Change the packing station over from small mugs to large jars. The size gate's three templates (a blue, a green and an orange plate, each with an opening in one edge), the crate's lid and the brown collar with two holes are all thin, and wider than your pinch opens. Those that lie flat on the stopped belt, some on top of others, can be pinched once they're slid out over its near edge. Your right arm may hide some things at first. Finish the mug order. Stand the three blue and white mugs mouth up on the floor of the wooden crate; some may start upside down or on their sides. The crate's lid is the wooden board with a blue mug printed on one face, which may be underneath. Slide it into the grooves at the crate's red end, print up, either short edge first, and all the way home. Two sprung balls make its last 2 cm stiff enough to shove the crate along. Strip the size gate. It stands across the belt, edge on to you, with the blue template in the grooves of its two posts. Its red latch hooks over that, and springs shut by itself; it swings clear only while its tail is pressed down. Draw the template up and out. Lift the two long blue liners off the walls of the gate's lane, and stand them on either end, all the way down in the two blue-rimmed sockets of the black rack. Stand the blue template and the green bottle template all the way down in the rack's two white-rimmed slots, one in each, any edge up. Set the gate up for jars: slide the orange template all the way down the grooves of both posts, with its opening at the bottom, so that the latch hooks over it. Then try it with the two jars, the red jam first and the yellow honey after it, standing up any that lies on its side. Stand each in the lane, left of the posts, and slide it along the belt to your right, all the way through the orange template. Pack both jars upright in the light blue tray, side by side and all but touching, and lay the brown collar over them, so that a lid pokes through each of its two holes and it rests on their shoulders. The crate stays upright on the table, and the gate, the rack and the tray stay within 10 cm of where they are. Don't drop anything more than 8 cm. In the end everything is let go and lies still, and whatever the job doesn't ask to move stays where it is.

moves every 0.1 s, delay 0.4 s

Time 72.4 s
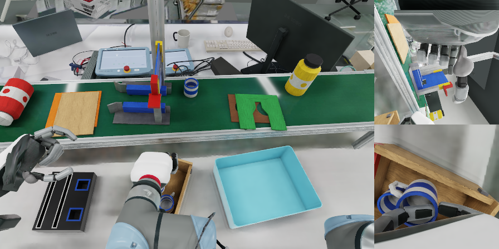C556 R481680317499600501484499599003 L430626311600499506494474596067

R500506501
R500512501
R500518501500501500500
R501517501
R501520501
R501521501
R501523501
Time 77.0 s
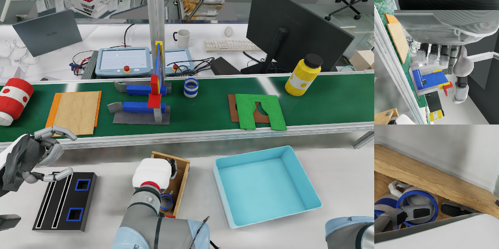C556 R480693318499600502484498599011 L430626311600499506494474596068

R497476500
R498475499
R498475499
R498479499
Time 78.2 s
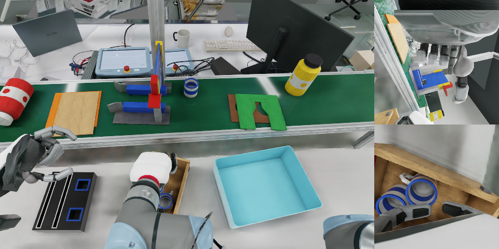C556 R481682318499600502485498599014 L430626311600499506494474596068

hold
hold
hold
hold
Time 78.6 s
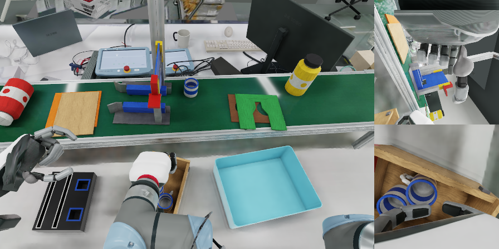C556 R480681318499600502485498599014 L430626311600499506494474596068

R504494502500499500500
R516475508501497497500
R534448517502494494500
R557419524503490491500
R577394528504487488500
R565411522503489490500
R575402521504489489500
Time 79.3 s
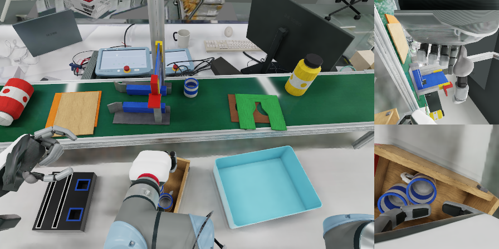C556 R481678319500600502484498599014 L430626311600499506494474596068

R579402517505489488500
R563423512504491490500
R563427509504492491500
R550443506503493493500
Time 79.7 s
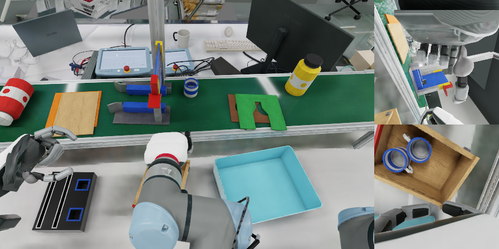C556 R496657325507600505475497597014 L430626311600499506494474596068

R536460504502495495500
R523475502501497496500
R513487501
R507495501
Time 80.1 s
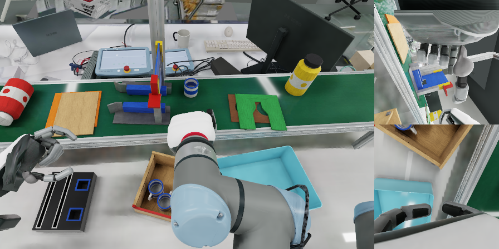C556 R512637328515598509467496594014 L430626311600499506494474596068

R504498500
R502500500
hold
hold
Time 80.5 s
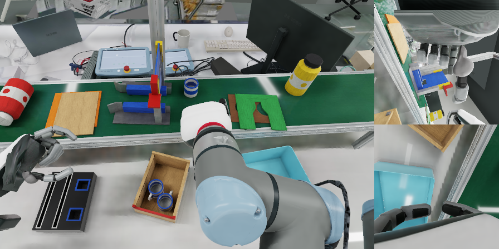C556 R518629329518598511463496593014 L430626311600499506494474596068

hold
hold
R498502504
R492508515
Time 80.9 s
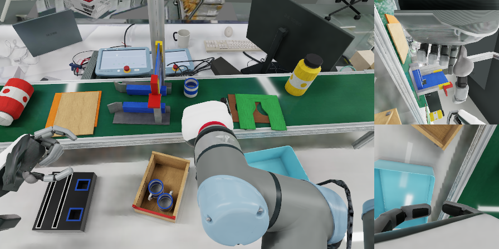C556 R519628329519598511463497593014 L430626311600499506494474596068

R485515533
R478523555498500500500
R473529577
R474532598
R478532614498499500500
R486528625498498500500
R492519598
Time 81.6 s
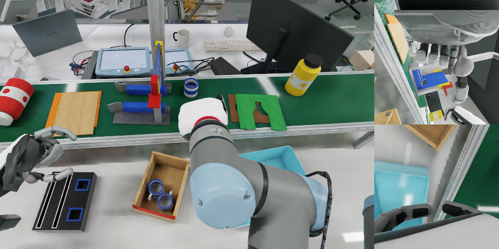C556 R516633337519598510464497593014 L430626311600499506494474596068

R500514598499497500500
R506509592499497500500
R509506586500497500500
R509503570
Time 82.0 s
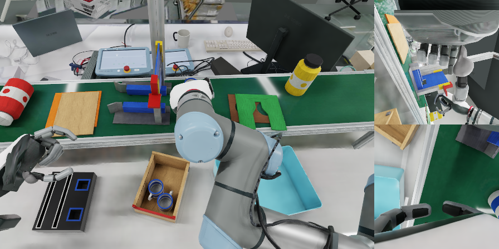C556 R511640360519598509463499593014 L430626311600499506494474596068

R507501548
R504500529
R501499515
R500499508
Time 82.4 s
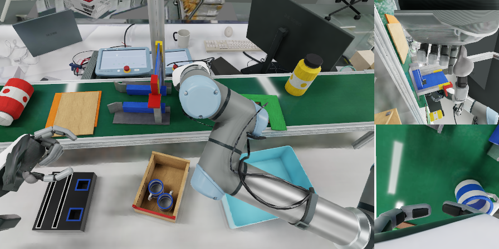C556 R512643383519598508461500592014 L430626311600499506494474596068

R499499504
R499499502
R498499501
R499499501
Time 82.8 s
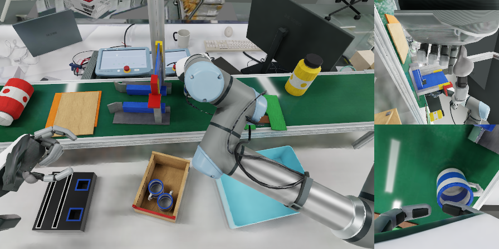C556 R514644391519598509460500592015 L430626311600499506494474596068

hold
hold
hold
hold
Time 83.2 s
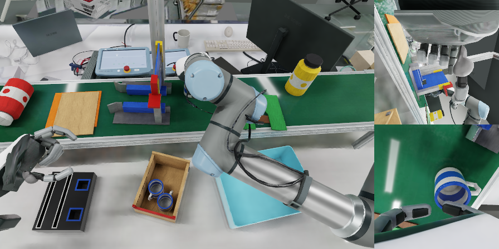C556 R514643392519598509460500592015 L430626311600499506494474596068

R501506499
R501512500
R502517500
R502521500
R502523499
R502521499
R502519499
R502514498
R501509498
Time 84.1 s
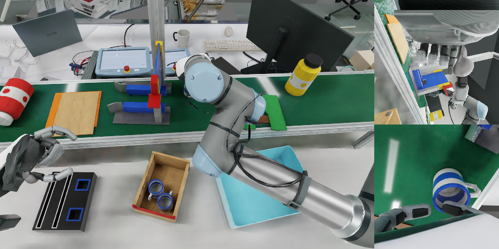C556 R514646393519598509460499592015 L430626311600499506494474596068

R501506498499500499482
R501505498499500499482
R501504498499500499494
R500504498
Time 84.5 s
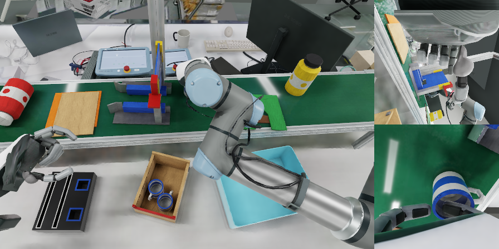C556 R514649393519598509460499592015 L430626311600499506494474596068

R500504498
R500503498
R500497498
R500491498
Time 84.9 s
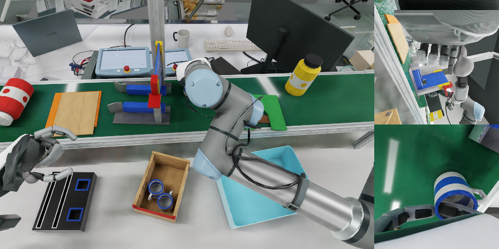C556 R515650393519598509460500592003 L430626311600499506494474596069

R500491498
R500485499
R500480501
R500478501
R499476501
R499476500
R499481500
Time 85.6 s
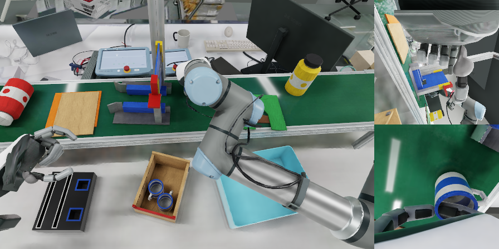C556 R515648392520598508460501592003 L430626311600499506494474596069

R499486500
R500491500
R500494501
R500496501
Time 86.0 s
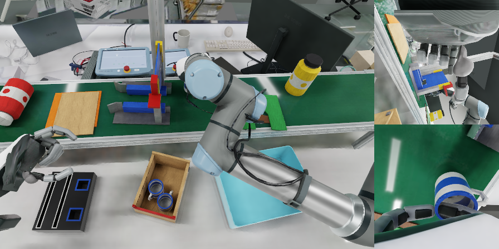C556 R515644392520598508460501592003 L430626311600499506494474596069

R500498501
hold
hold
hold
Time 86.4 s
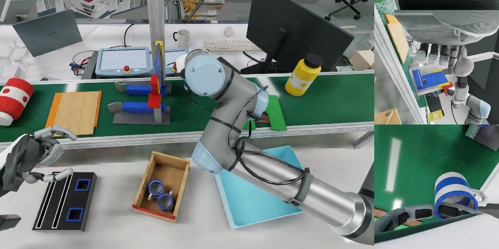C556 R515641392520598508460501592003 L430626311600499506494474596069

hold
R498503493
R493506474500500502500
R486510446499500503500
R481514413499500505500
R480513383498500506500
R485510401499500505500
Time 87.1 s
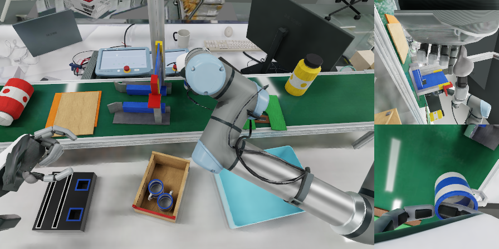C556 R514640392519598508460500592003 L430626311600499506494474596069

R490504387498500506500
R497497378498499507500
R504490367498499509500
R506490394498499507500
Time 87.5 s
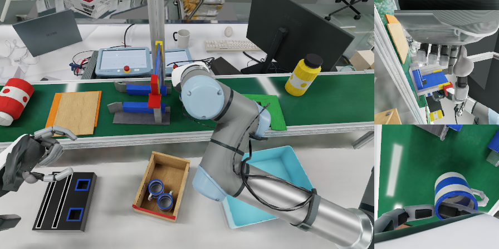C556 R509643371515599508460499592003 L430626311600499506494474596069

R512485397498499507500
R517481407498499507500
R519479416498499507500
R518482433499499506500
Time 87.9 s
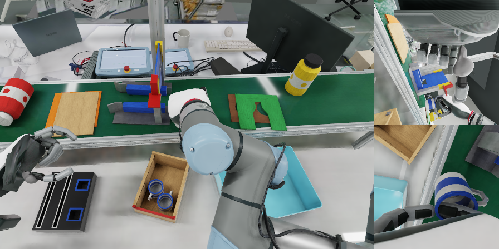C556 R508642343509599507459498591003 L430626311600499506494474596069

R513487455499500504500
R509493473
R505497486
R503499493
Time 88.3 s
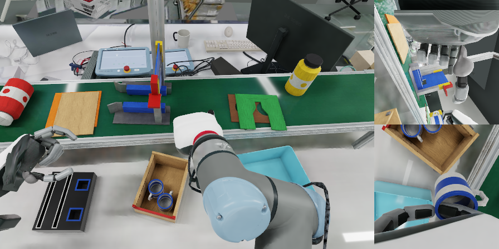C556 R511637322503600505459496591003 L430626311600499506494474596069

R502500496
R501501497
R501501498
hold
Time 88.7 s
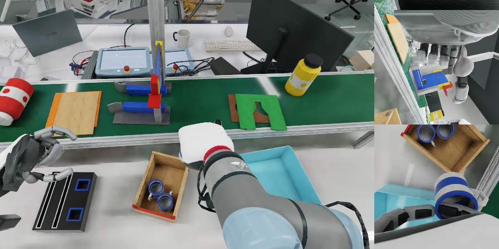C556 R513635316501600505459496591003 L430626311600499506494474596069

hold
hold
hold
hold
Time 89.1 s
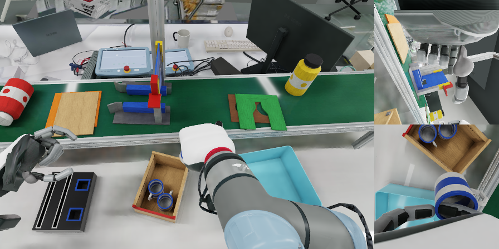C556 R513635315501600505459496591003 L430626311600499506494474596069

R496505502500499499500
R485521505501498497500
R472543509502496494500
R459568512503494492500
R451589514503492490500
R449603514504491488500
R453607512504491488500
R462599510503492489500
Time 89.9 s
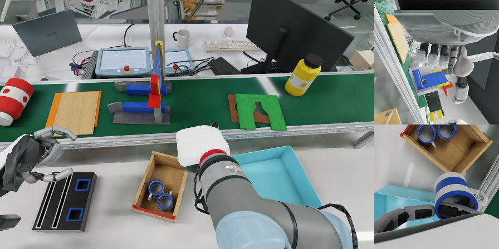C556 R509641316504600506457497590003 L430626311600499506494474596069

R472579507503494491500
R483553504502496494500
R490532502501498496500
R495516501
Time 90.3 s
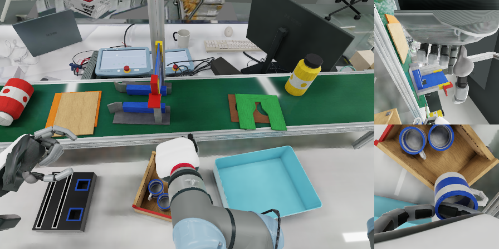C556 R499662319512599509451498587003 L430626311600499506494474596069

R497508500
R498503500
R498501500
hold
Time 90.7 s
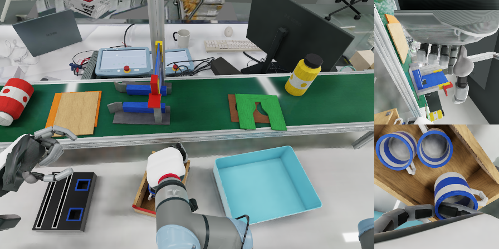C556 R494678321517598511448500585003 L430626311600499506494474596069

hold
hold
hold
hold
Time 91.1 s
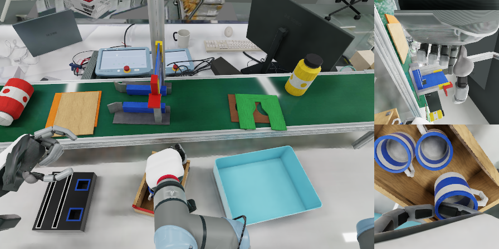C556 R493679321518598511448500585003 L430626311600499506494474596069

hold
R501506500 L500497500500500500464
R501512500 L500494500500500500464
R501518500 L500491500500500500480
R501519500 L500490500500500500505
R502521500 L500490500500500500466
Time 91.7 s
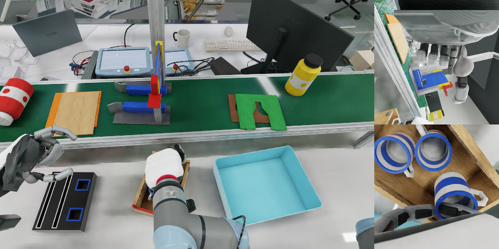C556 R493679321518598511448500585003 L430626311600499506494474596065

R502523500 L500490500500500500465
R502524500 L500490500500500500488
R502525500 L500490500
R501521500 L500492500
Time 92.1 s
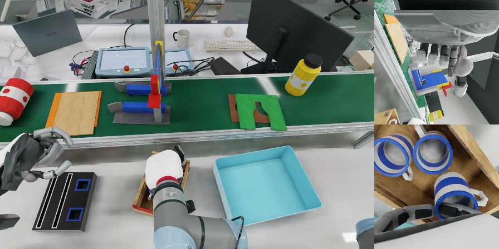C556 R493682321518598511448500585003 L430624311600499506494474596025

R501520500 L500494500
R501519500 L500496500
R501516500 L500498500
R501513500
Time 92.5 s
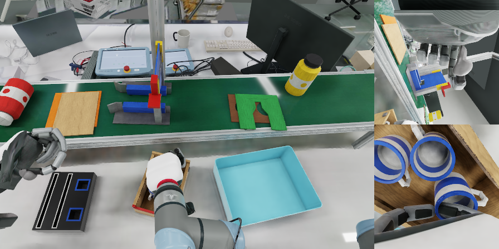C556 R493688321518598511448500585003 L430622311600500506494474596000

R501509500
R501506500
R501504500500499500515
R501502500500499500515
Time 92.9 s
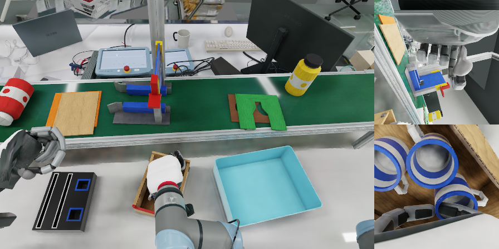C556 R493692321518598511448500585003 L430621311600500506494474596000

R501502500500499500513
R501502500
R501501500
hold
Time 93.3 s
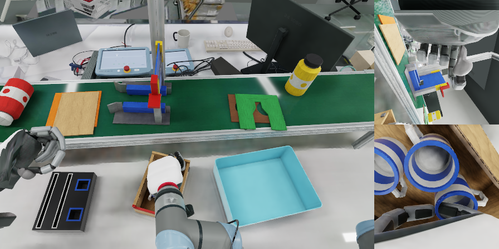C556 R493693321518598511447500585008 L430621311600499506494474596000

hold
R500494500
R500489500
R500485500
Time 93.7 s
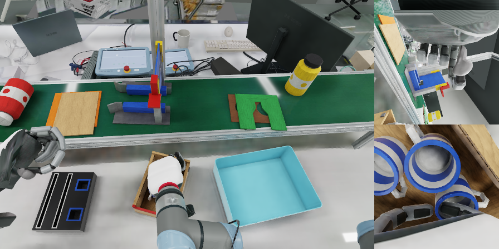C556 R493694321518598511447500585010 L430621311600499506494474596000

R499485500
R500485501
R500485501
R500485502
R500486502
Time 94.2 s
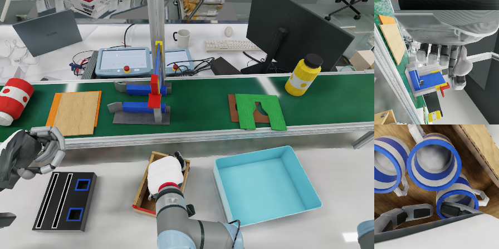C556 R493692320518598511447500585010 L430621311600499506494474596000

R500487502
R500488502
R500488502
R500489502
